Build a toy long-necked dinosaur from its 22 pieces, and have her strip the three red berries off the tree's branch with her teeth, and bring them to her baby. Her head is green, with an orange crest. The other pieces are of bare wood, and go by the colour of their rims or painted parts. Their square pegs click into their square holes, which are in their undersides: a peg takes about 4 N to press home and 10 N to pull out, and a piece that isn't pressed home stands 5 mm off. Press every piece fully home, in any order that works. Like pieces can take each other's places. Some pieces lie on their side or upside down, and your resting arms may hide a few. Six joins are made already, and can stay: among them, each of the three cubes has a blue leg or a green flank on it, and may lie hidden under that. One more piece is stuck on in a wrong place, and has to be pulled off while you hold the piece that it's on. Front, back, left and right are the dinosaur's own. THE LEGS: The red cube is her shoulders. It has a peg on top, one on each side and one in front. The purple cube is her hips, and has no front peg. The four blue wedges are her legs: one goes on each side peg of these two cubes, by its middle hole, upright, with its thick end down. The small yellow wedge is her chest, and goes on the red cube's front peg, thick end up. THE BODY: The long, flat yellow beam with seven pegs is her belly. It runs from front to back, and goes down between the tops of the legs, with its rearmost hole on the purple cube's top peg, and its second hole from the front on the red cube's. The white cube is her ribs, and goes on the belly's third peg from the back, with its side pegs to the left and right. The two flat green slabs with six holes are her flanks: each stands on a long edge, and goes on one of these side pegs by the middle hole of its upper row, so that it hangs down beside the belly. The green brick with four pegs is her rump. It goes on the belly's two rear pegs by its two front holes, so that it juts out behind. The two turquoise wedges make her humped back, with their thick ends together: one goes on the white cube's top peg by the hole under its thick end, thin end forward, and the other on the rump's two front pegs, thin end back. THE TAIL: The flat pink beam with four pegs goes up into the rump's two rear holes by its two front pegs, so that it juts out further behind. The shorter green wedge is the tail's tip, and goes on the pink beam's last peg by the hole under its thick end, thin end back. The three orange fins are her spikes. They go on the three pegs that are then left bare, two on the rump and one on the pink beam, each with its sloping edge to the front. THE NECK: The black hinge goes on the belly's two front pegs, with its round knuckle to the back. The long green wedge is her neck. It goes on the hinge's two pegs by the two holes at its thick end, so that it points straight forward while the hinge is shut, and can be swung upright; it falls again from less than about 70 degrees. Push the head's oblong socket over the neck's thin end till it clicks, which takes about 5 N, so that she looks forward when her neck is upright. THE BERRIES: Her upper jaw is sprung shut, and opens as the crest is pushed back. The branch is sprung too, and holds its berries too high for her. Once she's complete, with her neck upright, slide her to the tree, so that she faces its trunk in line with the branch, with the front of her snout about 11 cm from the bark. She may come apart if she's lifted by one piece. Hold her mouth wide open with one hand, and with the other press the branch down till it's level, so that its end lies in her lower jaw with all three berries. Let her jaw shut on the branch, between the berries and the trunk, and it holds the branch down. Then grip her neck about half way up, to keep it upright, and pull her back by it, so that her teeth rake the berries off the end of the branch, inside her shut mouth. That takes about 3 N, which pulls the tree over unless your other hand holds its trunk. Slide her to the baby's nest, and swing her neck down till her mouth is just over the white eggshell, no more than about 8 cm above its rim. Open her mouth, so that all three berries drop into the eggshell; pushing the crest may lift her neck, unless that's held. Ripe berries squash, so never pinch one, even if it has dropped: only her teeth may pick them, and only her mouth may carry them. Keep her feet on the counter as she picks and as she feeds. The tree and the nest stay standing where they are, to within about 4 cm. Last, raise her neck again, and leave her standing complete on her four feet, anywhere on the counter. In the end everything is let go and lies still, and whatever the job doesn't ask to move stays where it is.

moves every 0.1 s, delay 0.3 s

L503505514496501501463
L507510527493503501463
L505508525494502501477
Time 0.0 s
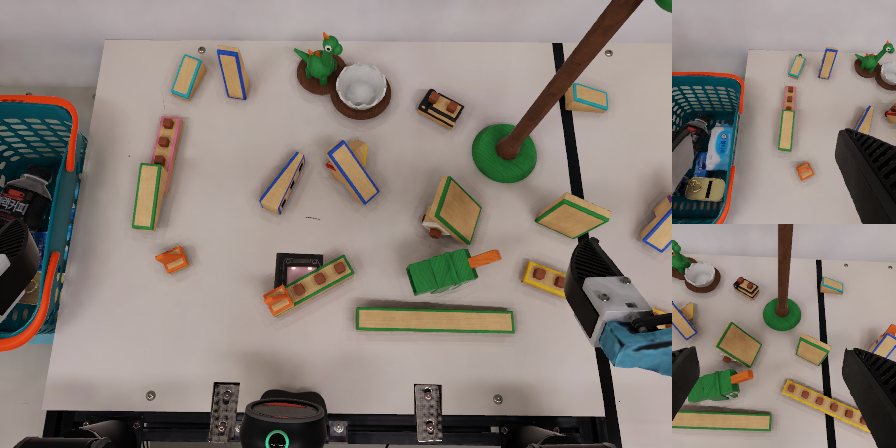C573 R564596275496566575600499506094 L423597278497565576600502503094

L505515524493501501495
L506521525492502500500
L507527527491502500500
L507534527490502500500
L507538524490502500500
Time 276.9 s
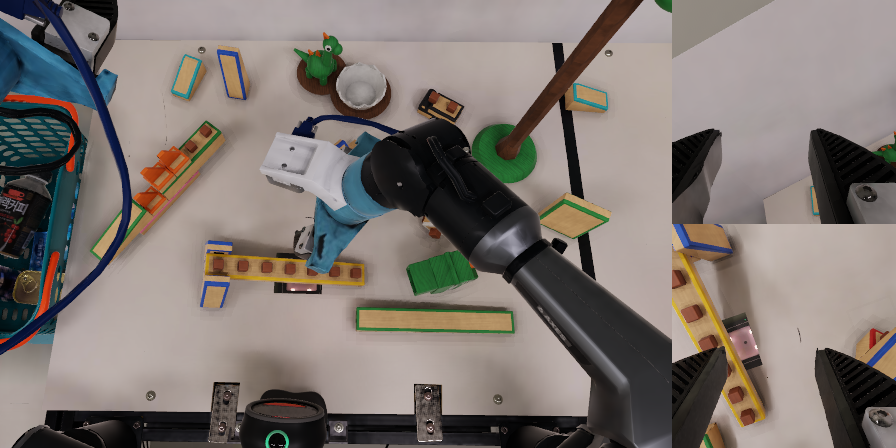C573 R495646300465593511541505591057 L446580331506536593590539479057

R523517521498516495500 L506537513485495493500
R521518521500515496500 L506536512487496494500
R520520521500515496500 L505536512489496495500
R520522522501515496500 L504538513489496496500
R516517516500511497500 L502527510492497497500
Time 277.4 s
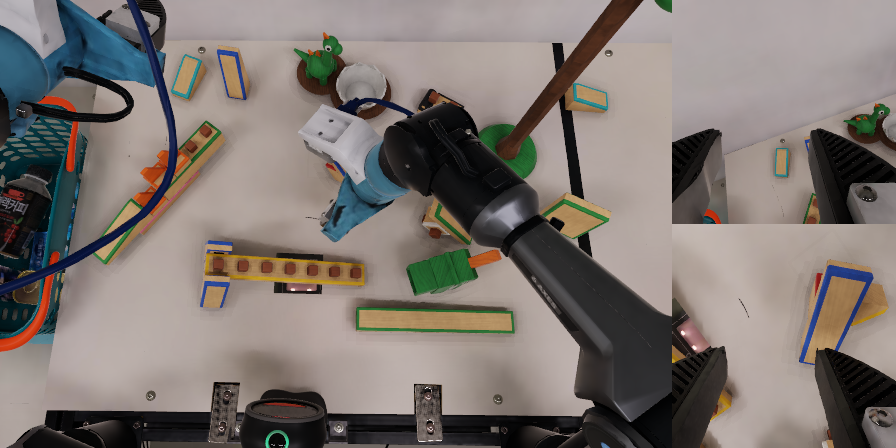C573 R504653307475596514560504580057 L449596336504556583594526478057

R510509509500506499500 L502528509492497497500
R504502504 L503530510492496497500
R501499502 L504535512491496496500
R501499502 L502526509493497497500
R501499502 L502527510494497498500
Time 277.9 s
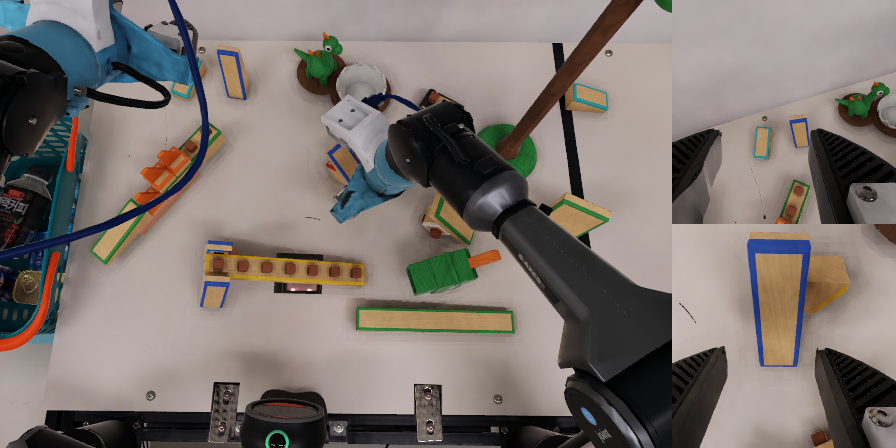C573 R509660312481597517571502571057 L452611340504567574596519478057

R501499502 L503529511494497498500
R501499502 L504534513493497497500
R501499502 L503525511495498498500
R501499501 L503525512496498497500
L504526514496497497500
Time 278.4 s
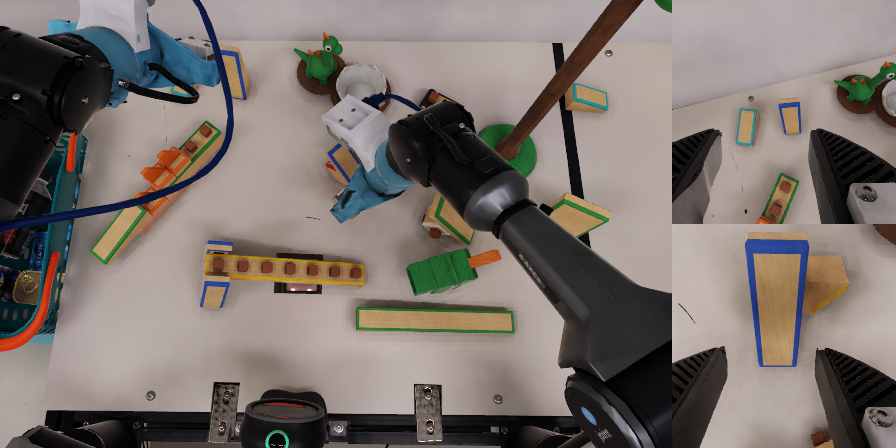C573 R510660312481597517571502571057 L454626343503576565597514479057

L505531516495497497500
L504522513497498498500
L503523513497498498500
L504526515497498498500
L505529517497498497500
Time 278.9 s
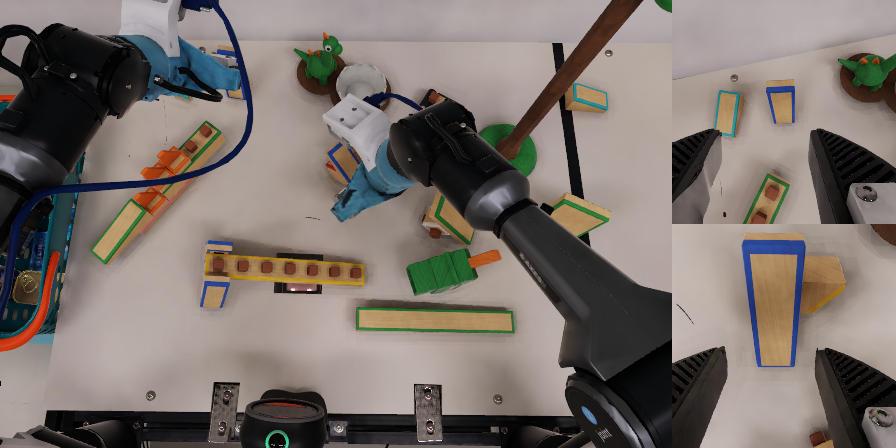C573 R510660313481597517571502571057 L456641346503583556598509481057

L503523514497498498500
L502519512498498498500
L502514511499498498500
L502512510
L501511510500499499500
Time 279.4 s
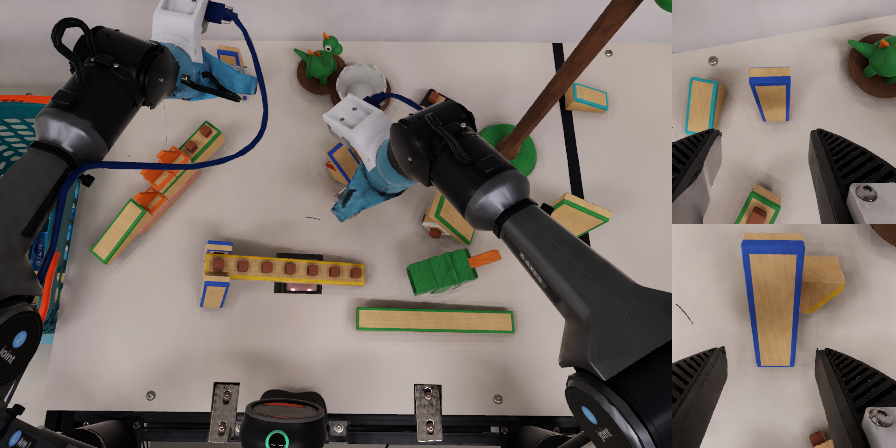C573 R510660313481597517571502571057 L458653350504587550598506482057

L501508510500499499500
L500505509
L500503507500499499500
L500503506
L499503506
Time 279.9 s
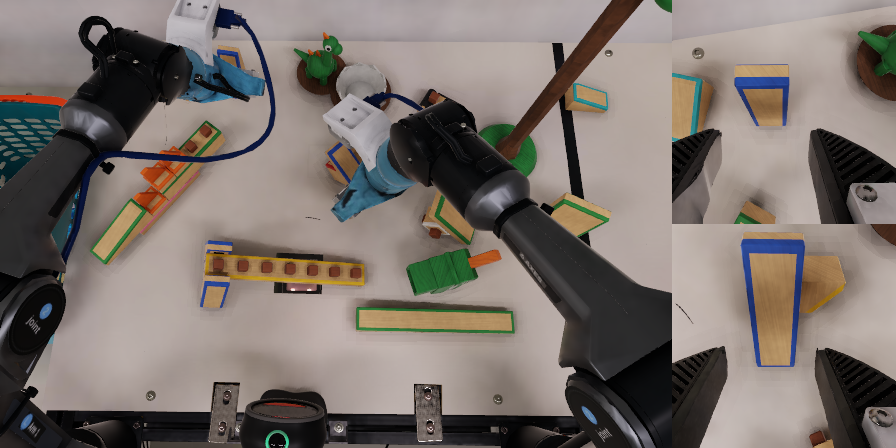C573 R510660313481597517571502571057 L459660352504588547598505483057

L499504505500499500500
L499502505
L499498505
L498496503
L498496502
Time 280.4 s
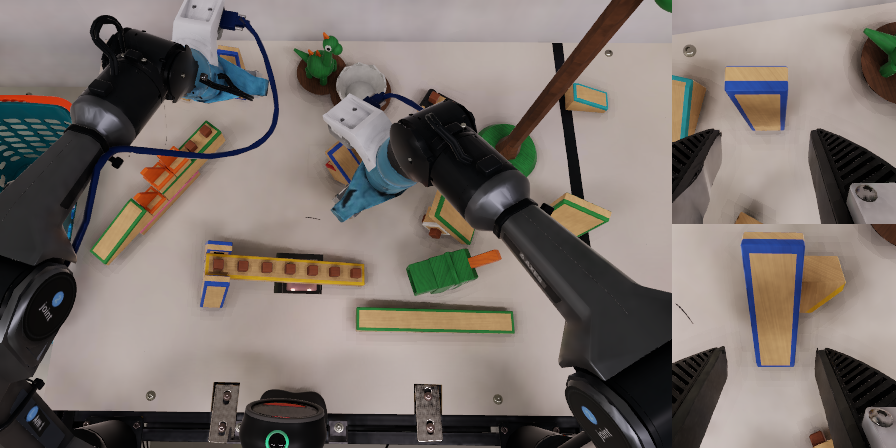C573 R510660313481597517571502571057 L459663354504589545598504483057

L498496502
L498496502
L498496502
L498496502
L497497502
L498497501
L498498501
L498498501
L498498501
L498498501
L499498501
L499498501
L499498501
L499498501
L499498500
L499498500
L499498500
R498508503 L500506505
R497515505 L501512508
R497519505 L501516510
R498521504 L502516510
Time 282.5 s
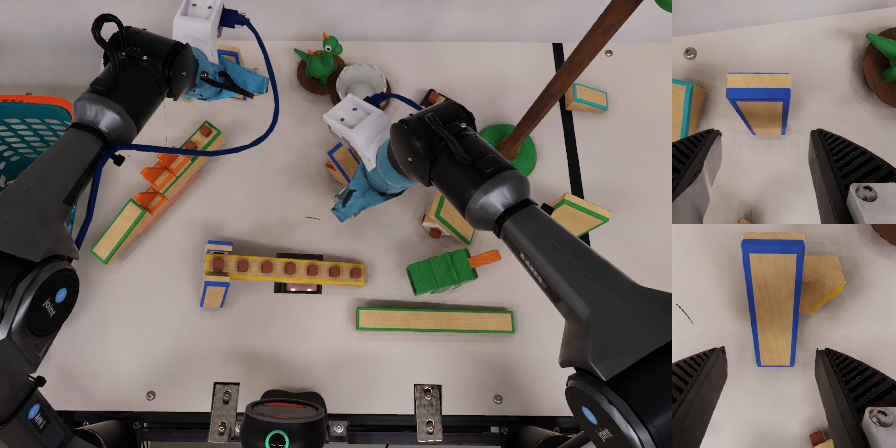C573 R510660313481596518571501570057 L459663354504589546599504484057

R499518502 L502511508
R498515501 L502508508
R498514501 L502506508
R498515501 L502507508
R497515500 L501508508
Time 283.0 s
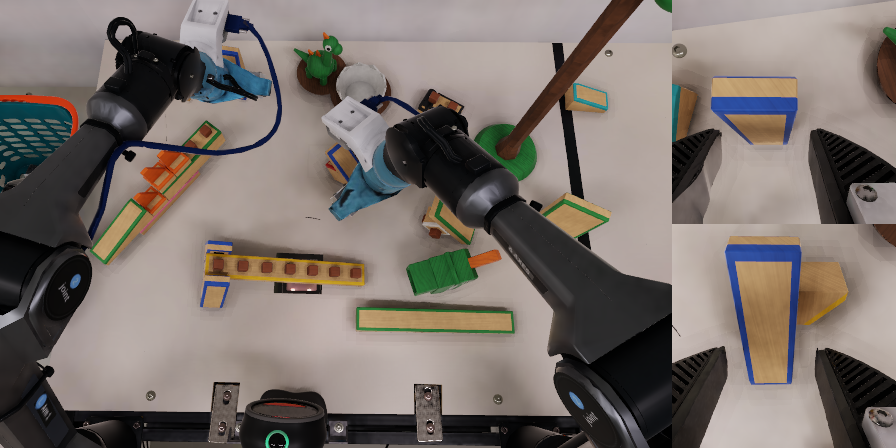C573 R509664315480596519571501570057 L459669356504589545599504484057

R497515500 L501508508
R497514500 L501507507
R498511499 L501504505
R498508498 L501501504
R498507498499499500460 L501500503502501500460
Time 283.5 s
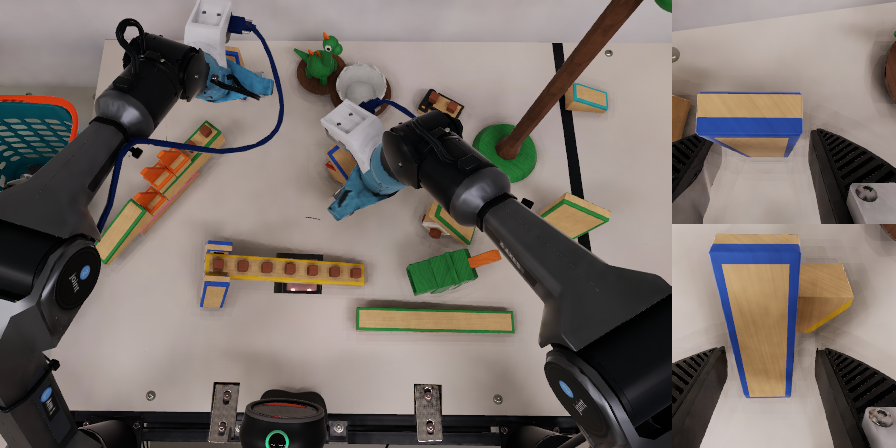C573 R509668316481596519572501570057 L459672359504589545599504484057

R498507498499499500460 L501500503502501500460
R498507498499499499460 L501500503501501500460
R499506498499499499470 L501501501501501500469
R499506498499499499470 L500501501500501500469
R499506498499499499470 L500501501500501500469
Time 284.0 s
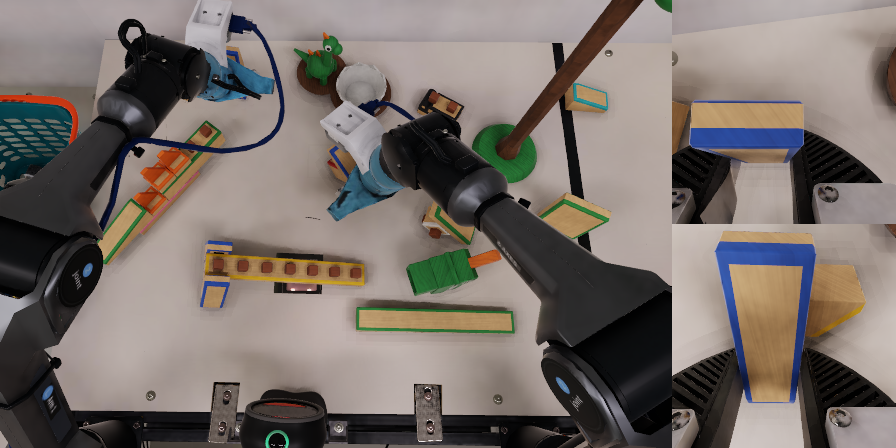C573 R508668316480596519572501570031 L460672359504589546599504484031

R499506498
R499506498
R499506498 L502501501
R499506498 L502501501
R500505498
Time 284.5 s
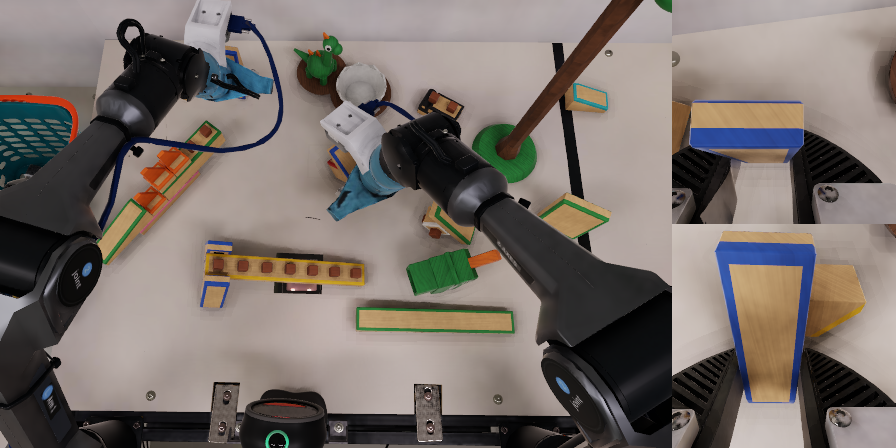C573 R508668316480596519572501570031 L459672360504589546599504484031

R500505498
R500505499
R500505498
R500505498
R500505499
R500505499
R500505498
R500505499
R500504499
R500501500
R500500500500500500490
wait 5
R500489500 L500488499
R500477500 L500476499
R500461491503495502490 L502467487502506501490
R500447483507489504490 L504461474503513503490
R501440475511484506490 L505458463505519504490
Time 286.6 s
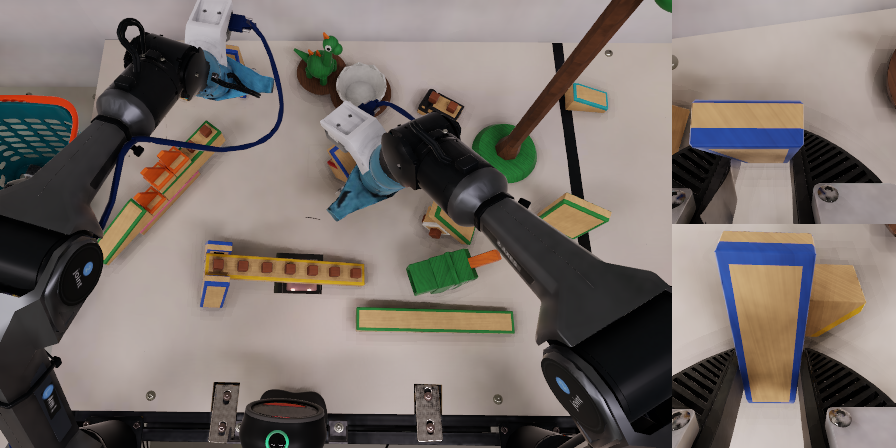C573 R508668315481596518572501570031 L460671360504589546599503484031

R502442469512481506490 L506460459505523504490
R504450467511480506490 L505465460506523503490
R504456468511481506490 L504469462506522503490
R503468477508486505490 L501477473505516502490
R504471476508486505490 L499479472505516503490
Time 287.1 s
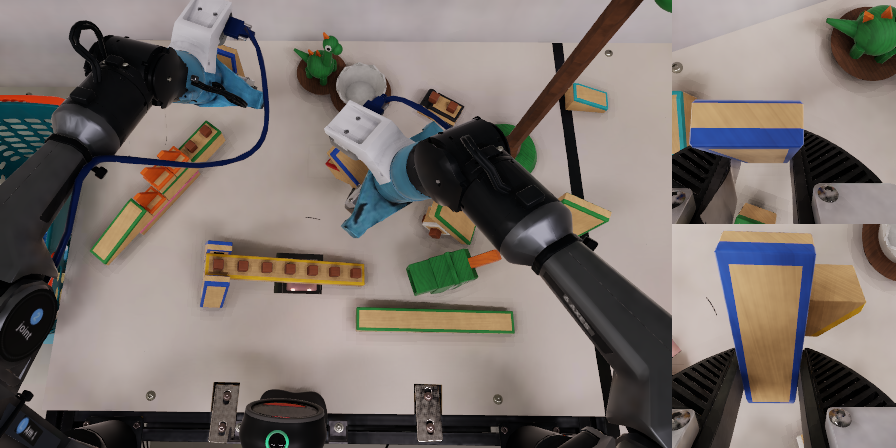C573 R510648306470592526556495583031 L462656347513587548591508460031

R505470473509484506490 L499478468505518503490
R505468468511481507490 L499478462506522504490
R503467467512479508490 L499478460506523504490
R499469467512479508490 L500481457505524504490
R495472467512479508490 L501484455504524504490
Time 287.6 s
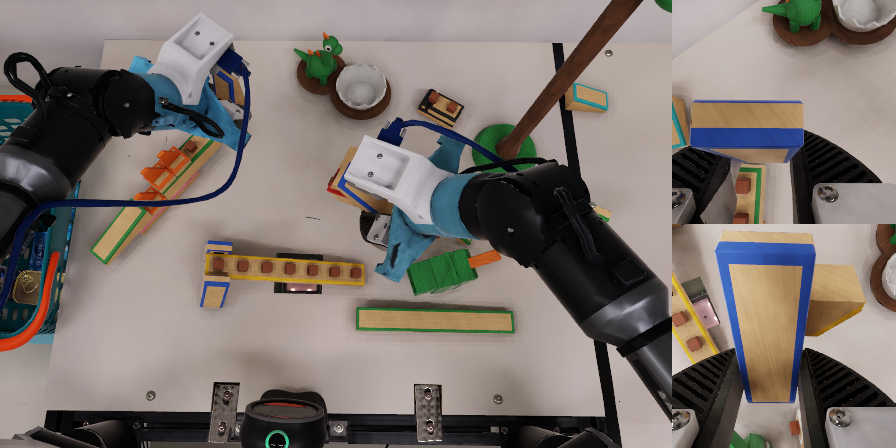C573 R512636296457586529537488592031 L463648334524584549576515437031

R490473466512479508490 L502487454504524504490
R486473466512479508490 L503488453504524504490
R480472467512480508490 L505488453504524504490
R475472468512480508490 L506488452504524503490
R481479477508486506490 L508487452504524503490
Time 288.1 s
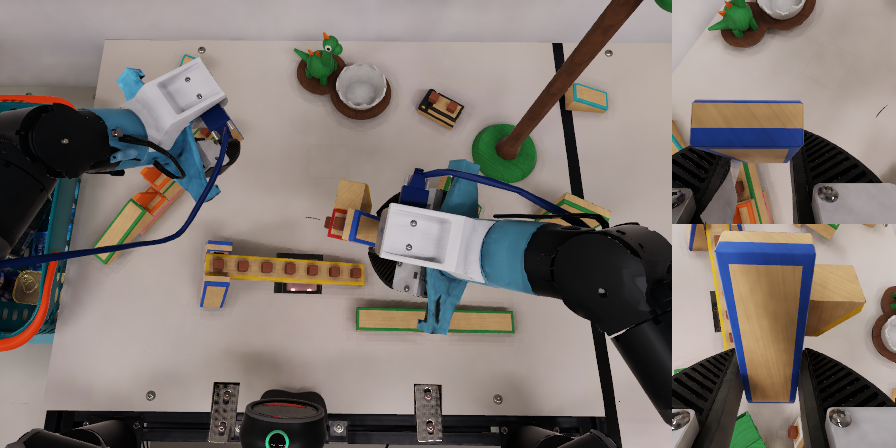C573 R511627283441576527512474596031 L464641319535581546550525417031

R489486486504492504490 L510487451503524503490
R495492492502496502490 L512487452503524504490
R497493494 L515487451503524504490
R498493494 L512491462501518502490
R498493495 L512491463501517502490
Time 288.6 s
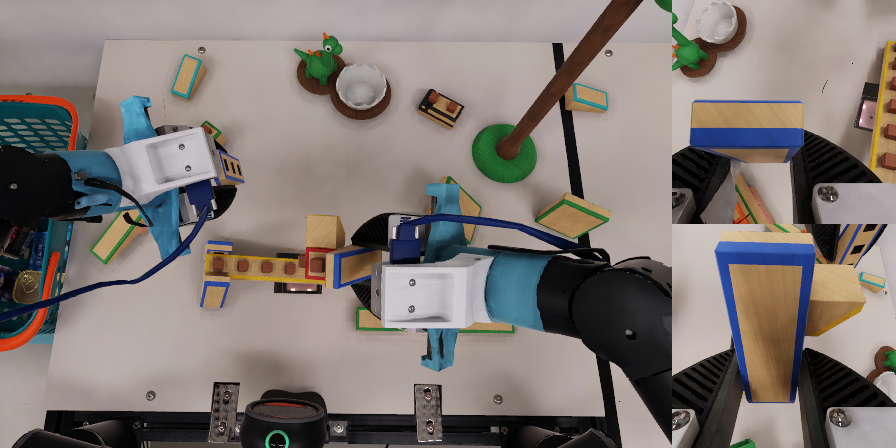C573 R506622277433570525498465594031 L467635303545580540519535408031

R498493495 L513490464501516502490
R498493495 L514489464501516502490
R498493495 L513490469500513502490
R498493495 L511491476500510502490
R498494495 L510491481500507502490
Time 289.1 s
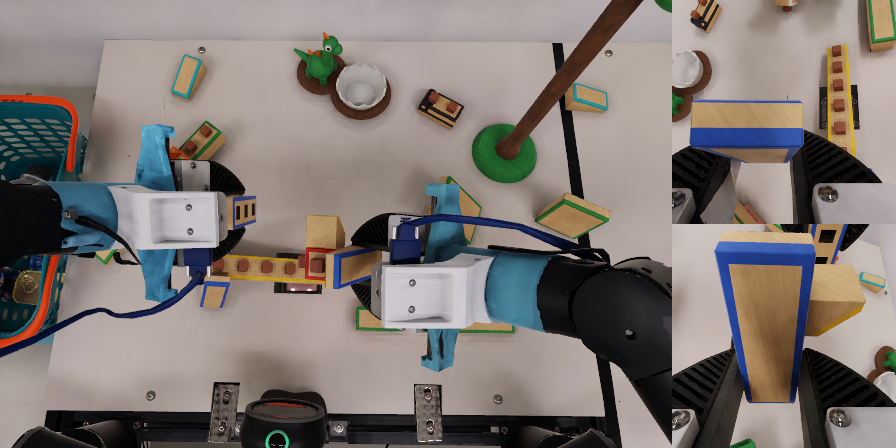C573 R506622277433570525498465594031 L474630289552580531494539408031

R498495497 L507492484500505501490
R498497499 L505493486500504501490
R499497499 L504494487500503501490
R499497500 L504494488499503501490
R499497500 L503494488499503501490
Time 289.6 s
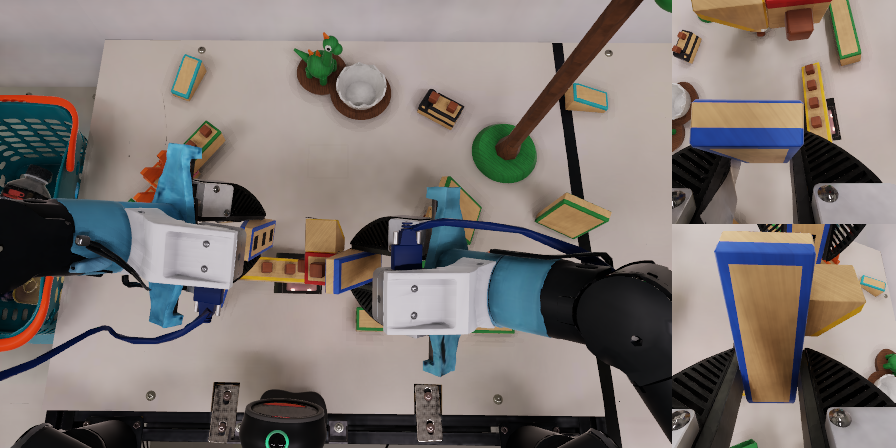C573 R505621276432569524497465593031 L478627284554580527486541410031

R499497500 L503494488499503501490
R499497500 L501496490
R499497500 L499498492
R499498500 L498498493
R499498500 L497498494
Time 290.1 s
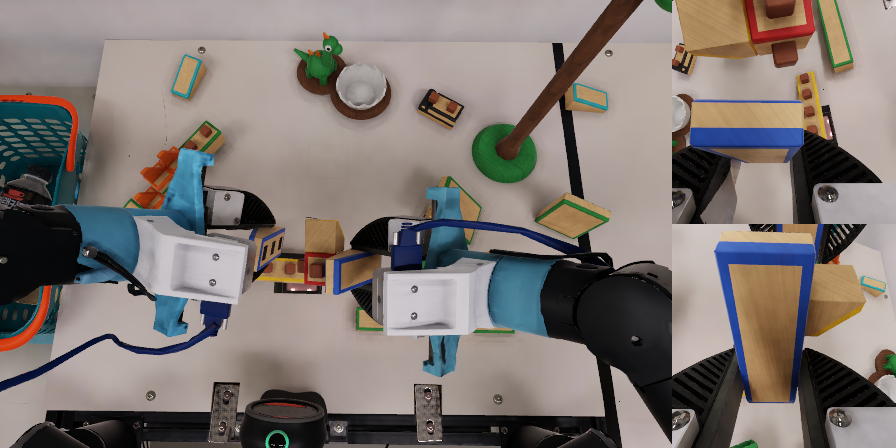C573 R505621275432569524497465593031 L481626282554580526482541411031

L497498494
L497498494
L497498494
L497499494
L497499494
L498498495
L498498496
L498498496
L498499496
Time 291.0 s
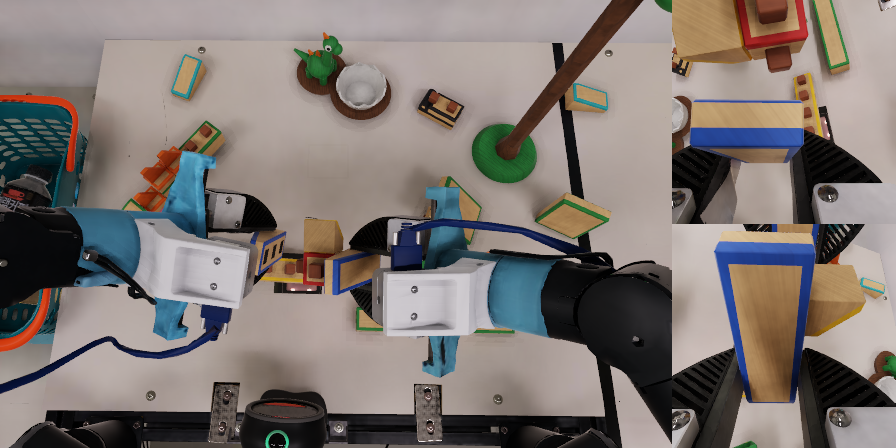C573 R505620275432569524497464593031 L481626281554580525482541411031

L498499496
L498499496
L498499496
L498499496
L498499497
L499500498
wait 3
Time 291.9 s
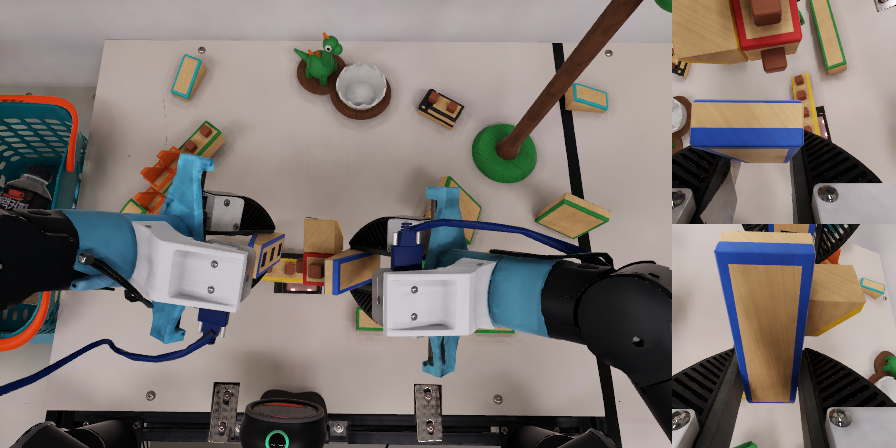C573 R505620275432569524497464593031 L480625280554580525481540410031

L501500500
L502501499500500499490
L504500499
L505500499
L507501499
L507500500
L507500502
L507500503
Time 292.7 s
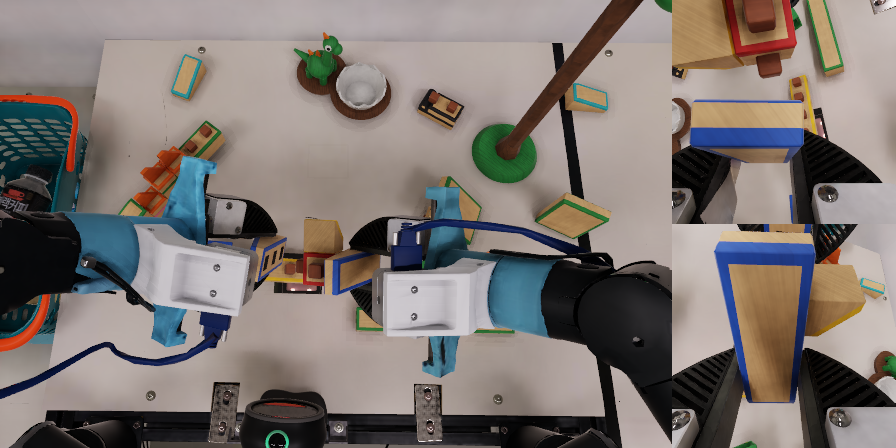C573 R505620275432569524497464593031 L482625279554580524481540410031

L507500503
L507500504
L507499505
L507499505
L508499505
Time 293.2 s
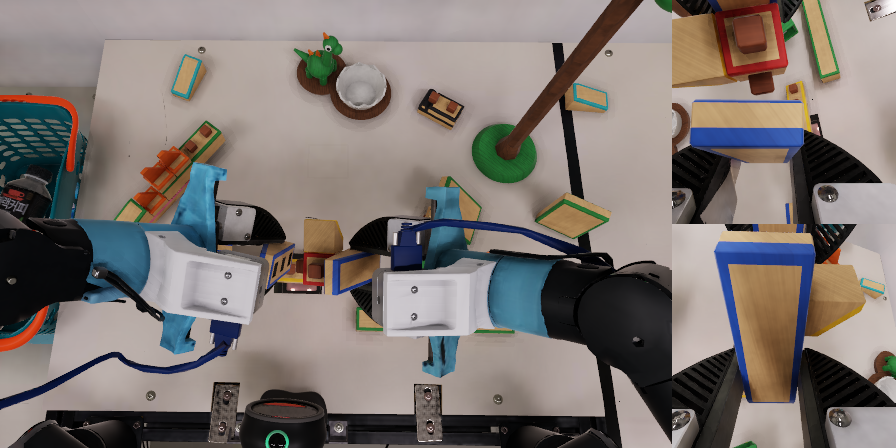C573 R505620275432569524497464593031 L484625278554581523480539410031

L508500505
L508500505
L509499504
L507502504
L505504504
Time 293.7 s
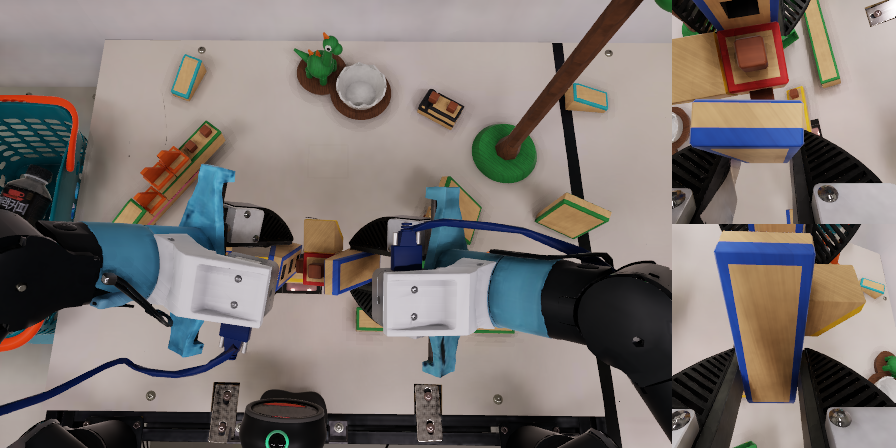C573 R505620275432569524497464593031 L486624277554580524481540410031

L506506503
L506507502
L506508501
L506509499
L505509498
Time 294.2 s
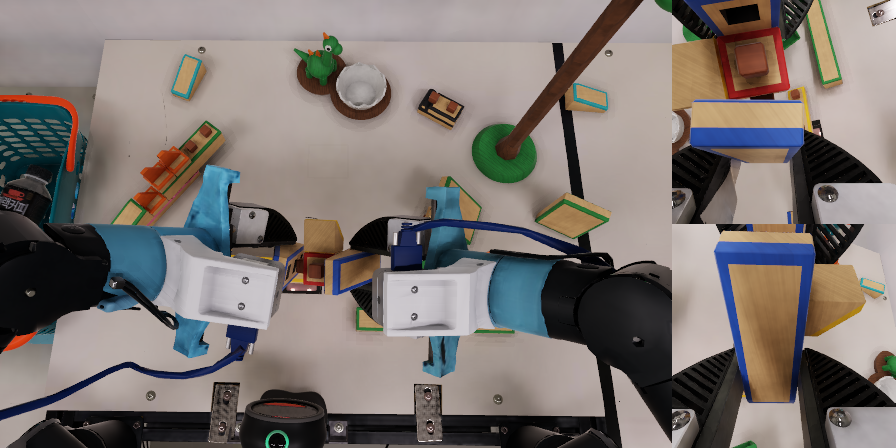C573 R505620275432569524497464593031 L486625278554581525481540411031

L505509498
L505509497
L504508496
L503508496
L503508496
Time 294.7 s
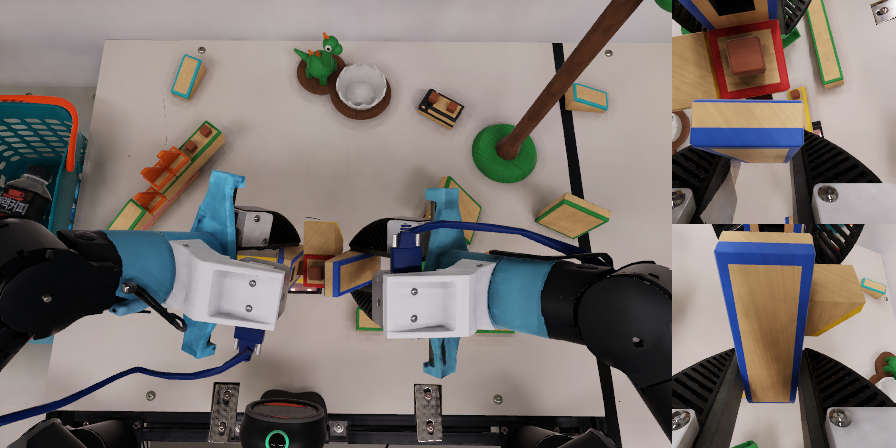C573 R505620275432569524496464593031 L487627278554580526482542411031

L503508496
L503508496
L504508496497499496490
R500498501 L505507495496498492490
R499497502 L505504496496496489490
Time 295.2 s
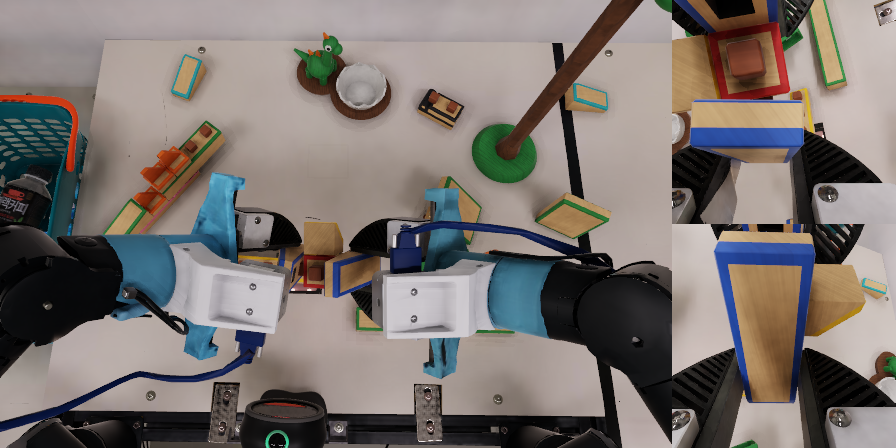C573 R505621275432570523496464593031 L487627278554579527482542411031

R499497502 L505501498496496487490
R498497502 L505499499496496487490
R498497502 L505497500496496486490
R498497501 L506494501498497491490
R499497502 L507492502500499495490
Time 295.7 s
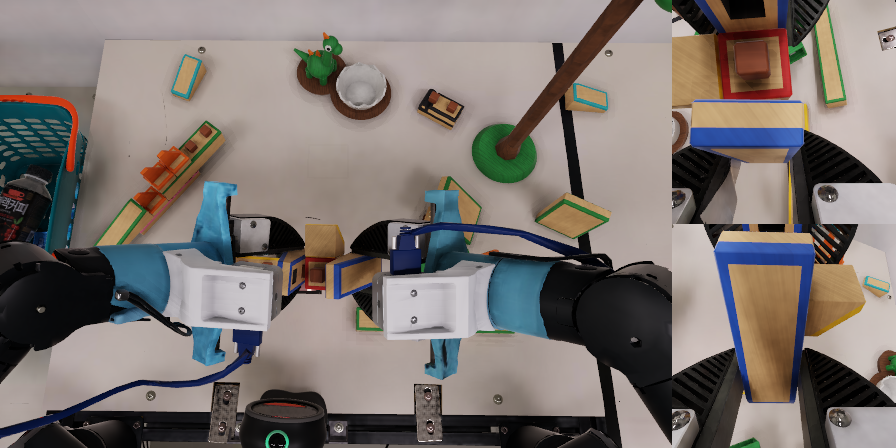C573 R506621275432570523495465593031 L490629277565571527496539408031

R499497502 L507492502
R498497501 L507491500500500497490
R497498500 L508490499500501497490
R497498500499500501490 L509490498500501496490
R496498500 L509489498500501496490
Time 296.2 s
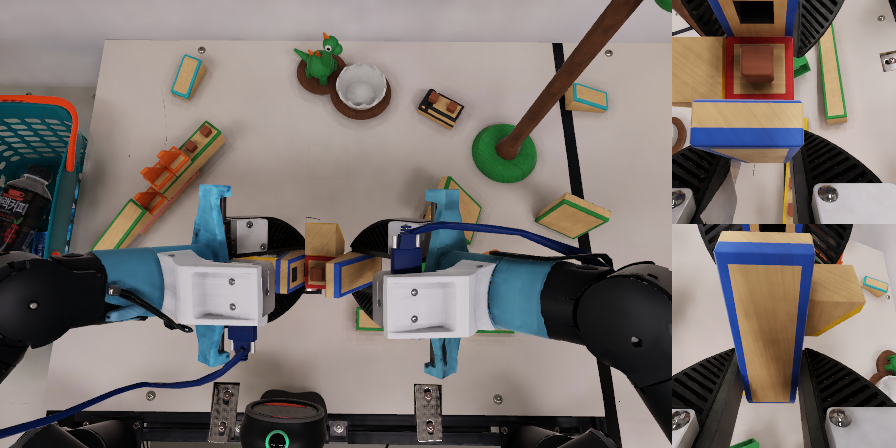C573 R506621275432570523496464593031 L491628277568568527499538407031

R496499499 L509489498500501496490
R496499499 L508490498500502497490
R497500499 L507492498500502498490
R497500499 L507491498501502498490
R497500499 L507492498501502498490
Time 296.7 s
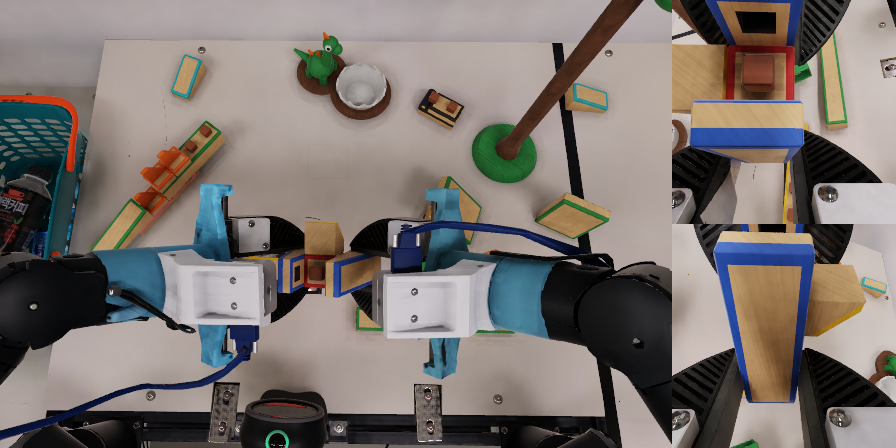C573 R505620275432569524496465593031 L492627277569567527500537407031

R497500499 L507492498500502497490
R497500499 L507492498500502497490
R498500500 L505494499501501499490
R499500500 L503496501
R500500501 L501497502501501500490
R500500501500500501490 L499498502
L496499502
L494500502
L495500502
R502501501 L496501501
R502502500 L497502501
R502502500 L497502501
R502502500 L497502501
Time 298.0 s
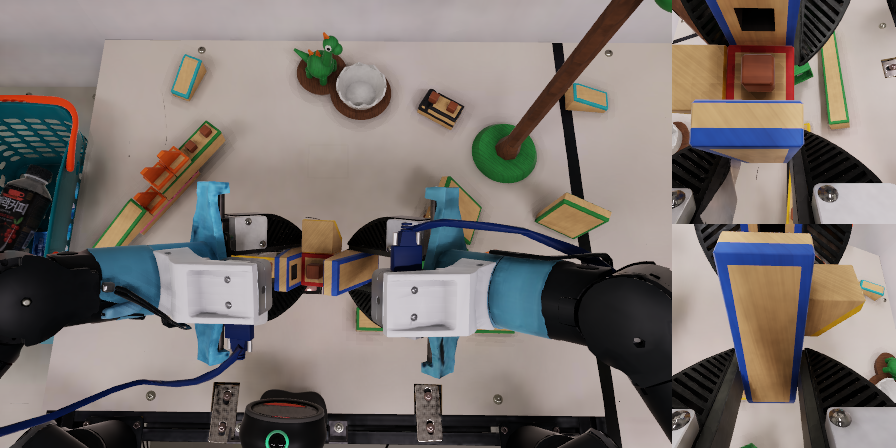C573 R505620275431568524497465593031 L491627277570566527500538408031

R502502499 L497502501
R502502499 L497502501
R502502500 L497502500
R502502499 L498502500
R502502499 L498502500
R502502500 L498502500
R502502500 L498502500
R502502500 L498502500
